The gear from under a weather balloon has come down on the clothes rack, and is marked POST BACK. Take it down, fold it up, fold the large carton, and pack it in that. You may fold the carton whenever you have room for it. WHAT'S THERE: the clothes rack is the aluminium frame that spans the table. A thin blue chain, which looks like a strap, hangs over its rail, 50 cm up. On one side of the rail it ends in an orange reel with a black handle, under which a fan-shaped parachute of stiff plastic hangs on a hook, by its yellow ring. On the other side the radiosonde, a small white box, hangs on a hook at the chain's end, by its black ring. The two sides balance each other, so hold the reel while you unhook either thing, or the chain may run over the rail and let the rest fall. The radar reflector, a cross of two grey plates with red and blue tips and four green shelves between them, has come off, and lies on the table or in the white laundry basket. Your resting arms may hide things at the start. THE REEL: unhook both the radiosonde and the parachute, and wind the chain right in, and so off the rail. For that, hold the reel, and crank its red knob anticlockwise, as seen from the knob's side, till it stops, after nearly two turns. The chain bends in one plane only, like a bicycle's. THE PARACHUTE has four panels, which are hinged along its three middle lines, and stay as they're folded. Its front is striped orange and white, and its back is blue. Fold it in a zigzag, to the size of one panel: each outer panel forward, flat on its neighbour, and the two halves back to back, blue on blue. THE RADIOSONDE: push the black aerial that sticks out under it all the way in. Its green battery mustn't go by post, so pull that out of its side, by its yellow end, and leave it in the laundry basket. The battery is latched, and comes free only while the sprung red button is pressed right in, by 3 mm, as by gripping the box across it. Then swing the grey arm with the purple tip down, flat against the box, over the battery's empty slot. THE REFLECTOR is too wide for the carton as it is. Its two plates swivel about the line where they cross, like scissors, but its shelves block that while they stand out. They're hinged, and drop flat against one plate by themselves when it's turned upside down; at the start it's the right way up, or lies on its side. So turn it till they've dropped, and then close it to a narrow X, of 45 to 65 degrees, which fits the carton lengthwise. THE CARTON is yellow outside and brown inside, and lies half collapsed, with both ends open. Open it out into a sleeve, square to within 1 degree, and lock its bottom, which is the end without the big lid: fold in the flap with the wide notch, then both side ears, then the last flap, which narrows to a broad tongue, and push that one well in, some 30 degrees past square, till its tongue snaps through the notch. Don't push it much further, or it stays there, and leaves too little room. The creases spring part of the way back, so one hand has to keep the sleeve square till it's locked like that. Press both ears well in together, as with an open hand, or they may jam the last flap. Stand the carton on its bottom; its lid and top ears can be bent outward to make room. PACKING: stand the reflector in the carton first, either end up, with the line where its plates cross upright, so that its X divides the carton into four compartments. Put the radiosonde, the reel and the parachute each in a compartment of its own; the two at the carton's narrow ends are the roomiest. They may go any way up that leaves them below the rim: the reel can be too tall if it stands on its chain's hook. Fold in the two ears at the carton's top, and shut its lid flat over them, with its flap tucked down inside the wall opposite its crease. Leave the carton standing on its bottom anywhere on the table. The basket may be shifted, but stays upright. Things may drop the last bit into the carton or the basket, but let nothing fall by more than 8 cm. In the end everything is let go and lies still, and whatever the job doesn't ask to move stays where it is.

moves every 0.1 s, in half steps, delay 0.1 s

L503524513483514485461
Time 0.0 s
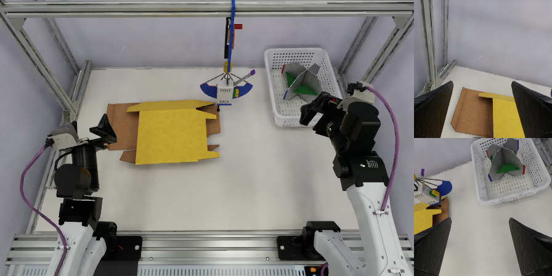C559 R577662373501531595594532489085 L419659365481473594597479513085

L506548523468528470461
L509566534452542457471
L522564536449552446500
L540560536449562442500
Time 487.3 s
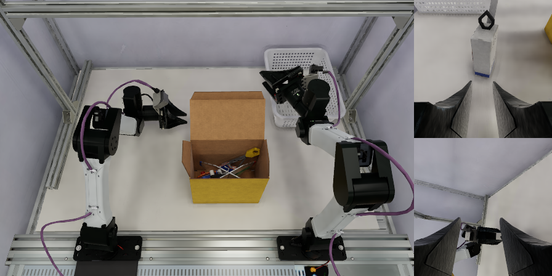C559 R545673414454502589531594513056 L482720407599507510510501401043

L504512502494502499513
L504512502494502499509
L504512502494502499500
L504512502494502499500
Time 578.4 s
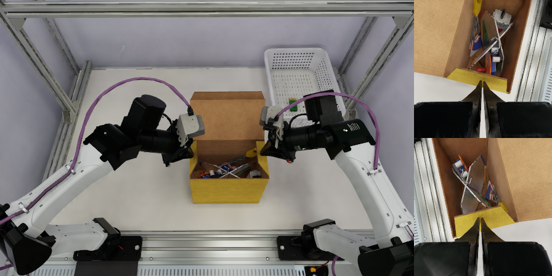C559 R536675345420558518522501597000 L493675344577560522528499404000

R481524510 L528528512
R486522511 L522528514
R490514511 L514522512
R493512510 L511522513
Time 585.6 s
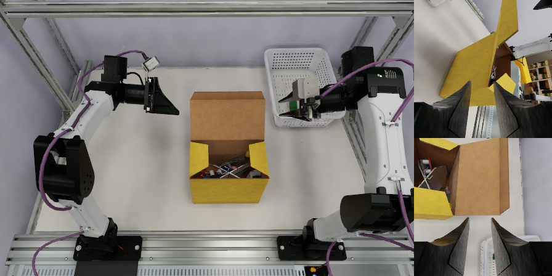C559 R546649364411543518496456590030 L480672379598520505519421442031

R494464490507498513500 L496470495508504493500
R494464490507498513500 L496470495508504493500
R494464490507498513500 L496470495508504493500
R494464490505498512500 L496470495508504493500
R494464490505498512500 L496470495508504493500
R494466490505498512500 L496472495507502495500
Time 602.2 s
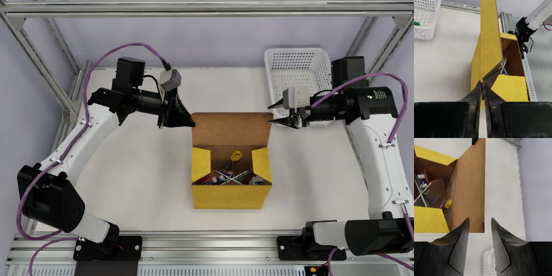C559 R538649359409538518498454589030 L494662362597524494501475403003

R490502515
R485504512
R484504510
R486502511
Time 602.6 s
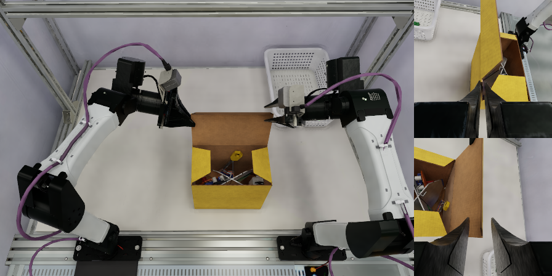C559 R536650361409538518499455589030 L494662362597524494501475403003

R490500511
R495498509
R500498509
R501498507
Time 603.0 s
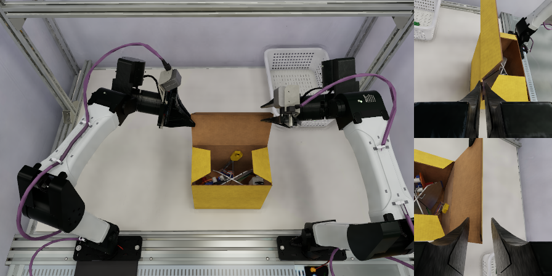C559 R534651361409538519499454589030 L494662362597524494501475403003

R502498505
R502498505
R500500504
R502500505
R500498504
R501498503
R501498503
R501498503
R501498503
R500498504
R500498504
R500498504
R500498504
R500498504
hold
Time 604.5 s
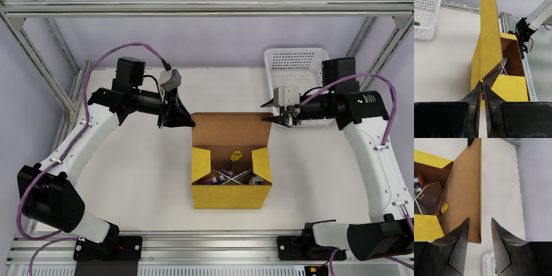C559 R534651362409538519500454589030 L494662362597524494501475403003

hold
hold
R500502500500500500470
R501502498500500500470
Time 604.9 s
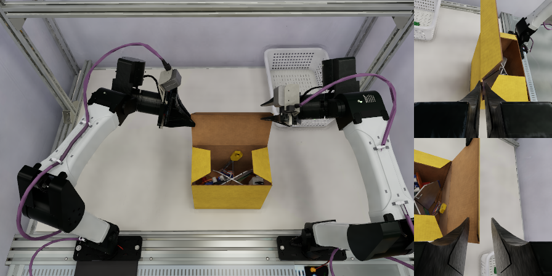C559 R534650362409537520500453588025 L494662362597524494501475403003

R501500498500500500481
hold
hold
hold
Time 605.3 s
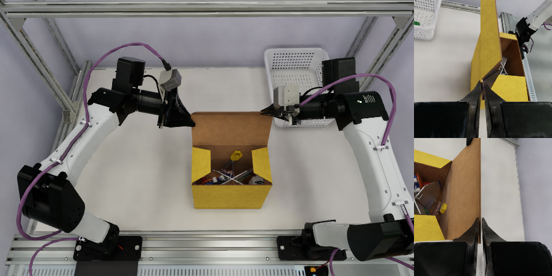C559 R534651362409537520500454589003 L494662362597524495501474403003

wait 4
R502502496520500501498
R501504494540500501498
R501506494558500501498
R501506494564502499498
R498508499564500499498
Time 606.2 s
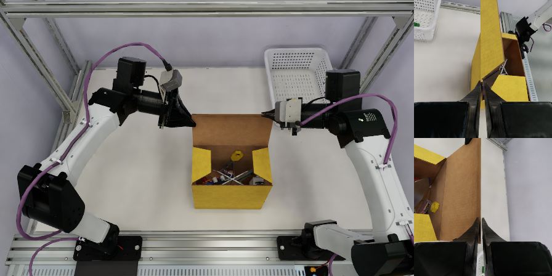C559 R535651360409532528501436577002 L495662362597524494500476403003

R496508503564500499498
R495508504564500499498
R495510504564500499498
R496510507565500500498
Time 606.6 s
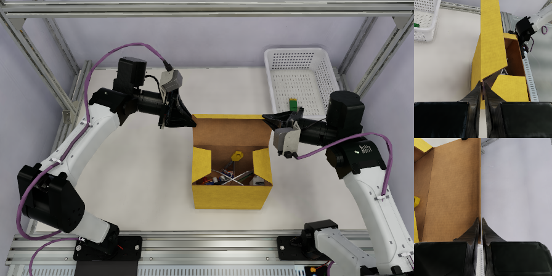C559 R535652359410521537501414551002 L495662362597524494500476403003

R496510507565500500498
R496510507565500500498
R497506505567500501498
R496504507567500501498
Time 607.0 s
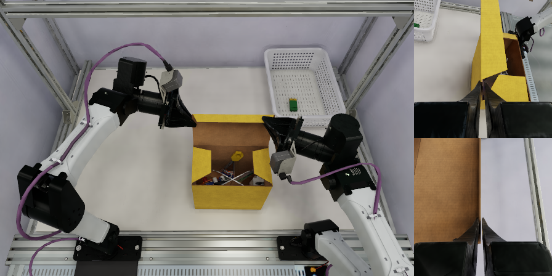C559 R535653358410507542501402519002 L495662362597524494500476403003

R496504507568500499498
R496500507547500500498
R497498505530500500498
R497496505513500500498
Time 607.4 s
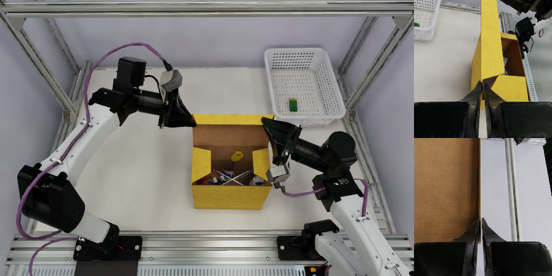C559 R535655358410495542501400490002 L495662362597524494500475403003

R497496505509500500498
R497496505507500499498
R497496505507500499498
R497496505506500501498
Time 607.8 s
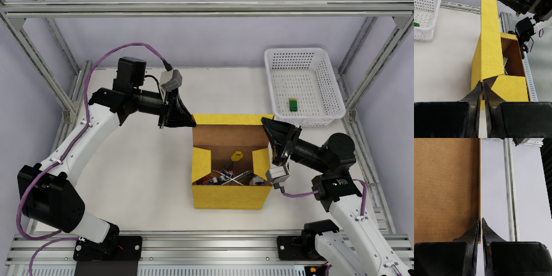C559 R535655359410494542501401488002 L494662362597524494500475403003

R497496505506500501498
R497496505506500501498
R497494505
R498496504
R498494504
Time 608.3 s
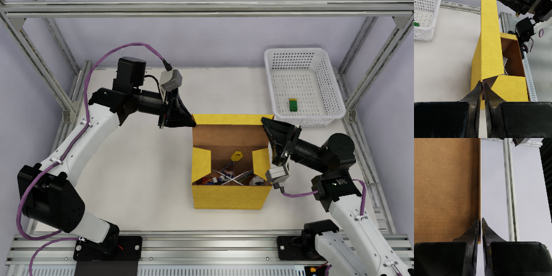C559 R535655359410494542501401488003 L494662362597524494500475403003

R498496504
R498496504
R498496504
R498494504
R498494504
R498496504
R498496504
R498494504
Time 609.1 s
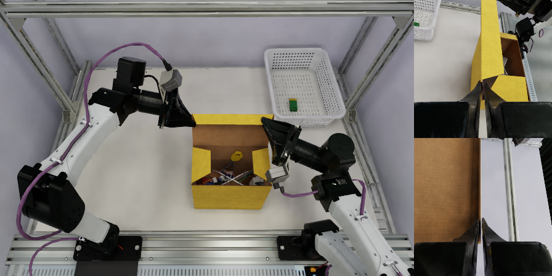C559 R535655359410494542501401487003 L494662362597524494500475403003

R498494504
R498494504
R498494504
R498494504
R498494504
R499494502
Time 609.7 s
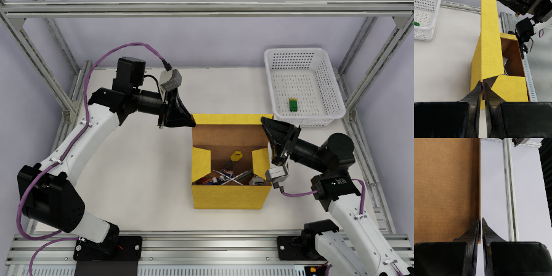C559 R535655359409493542501401487003 L494662362597524494501475403003

R500496500
R500494500
R500494500
R500492500482500500520
R500488500464500499520
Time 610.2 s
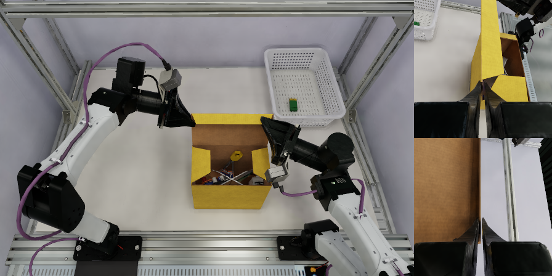C559 R534655359409493542501401487003 L494662362597524495501474403003

R500486500444500500518
R503490499430500500500
R507506499418500498500
R510508498415500499500
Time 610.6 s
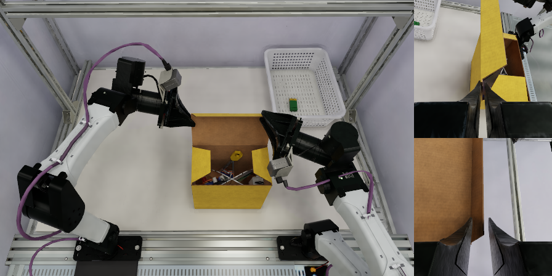C559 R534650359409501542501400504022 L494662362597524495501474403003

R527508491420502497500
R541508483428502499500
R568502468444502500500
R585500454457500500500
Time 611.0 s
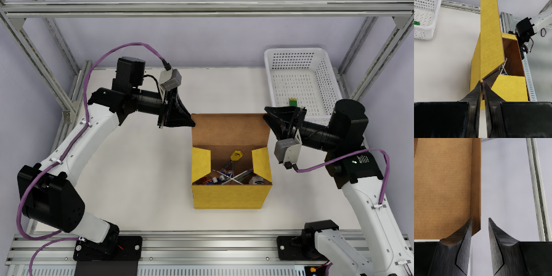C559 R537648360409514540501406535022 L494662362597524495501474403003

R562504453469496500500
R524512454476490503500
R490522454478486507500
R487516464483488507500
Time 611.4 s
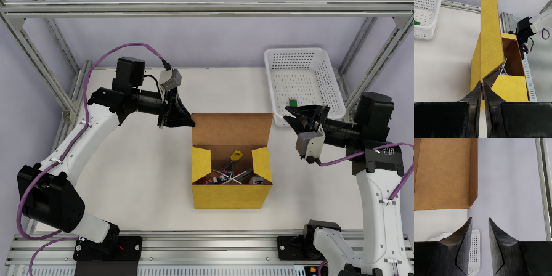C559 R548647359412520542500410543022 L494662362597524495501474403003

R491508473486492506500
R492506476488494505500
R495504479488496505500
R494502481488496505500
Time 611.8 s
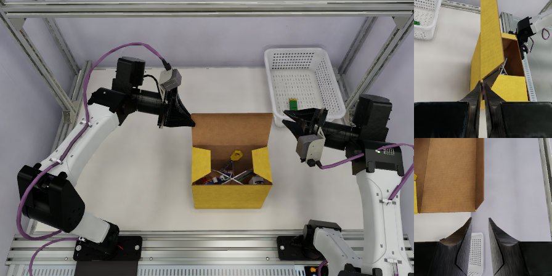C559 R548648357411521540500411545022 L494662362597524495501474403003

R494502481488496505500
R494502481488496505500
R494502481488496505500
R494502481488496505500
R496502482491496504500
R497498485494496503500
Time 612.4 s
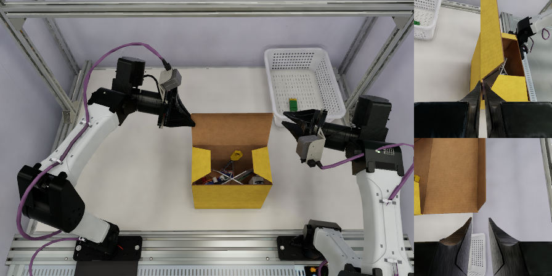C559 R547649356410521539500412547022 L494662362597524495501474403003

R498496490
R500496496
R501496498
hold
